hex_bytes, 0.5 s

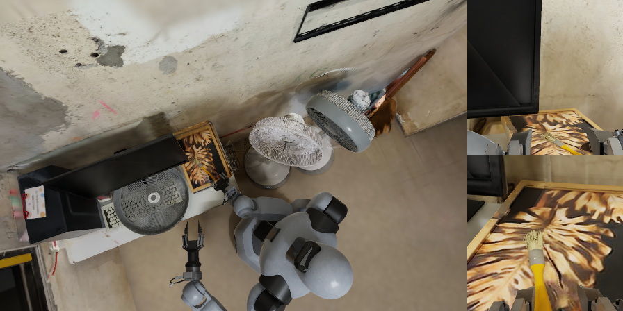R -96 1444 199, -56 53 64, 78 5 63, 39. L -168 1300 -57, -5 15 99, 99 -10 6, 51. Camera 1554, 2 98 20, 100 -2 0

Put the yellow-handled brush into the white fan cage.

7B877680B78E8067A893B7F987C88177D82980C70F
